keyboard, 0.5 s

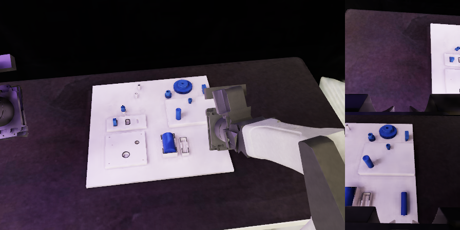R 115 667 518, -8 70 71, 99 -1 12, 28. L -339 539 443, -14 77 62, 98 0 21, 25. Camera 731, -1 73 68, 100 1 0

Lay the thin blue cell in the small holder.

R> f11 x1 L> x1
